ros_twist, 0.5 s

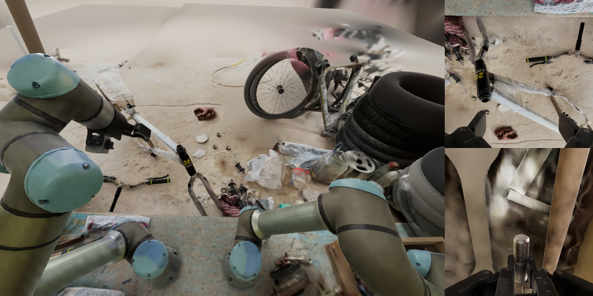R -24 -949 256, 9 -38 -92, 100 7 7, 18. L 293 222 681, 45 0 -89, 2 100 1, 87. Camera -106 -68 1088, 67 -1 -74, 1 -100 3

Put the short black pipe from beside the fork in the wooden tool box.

right_twist: {linear: {x: 0.002, y: 0.001, z: -0.032}, angular: {x: 0.00, y: 0.00, z: 0.00}}
right_gripper: {position: 0.035}
left_twist: {linear: {x: 0.000, y: 0.000, z: 0.000}, angular: {x: 0.00, y: 0.00, z: 0.00}}
left_gripper: {position: 0.087}
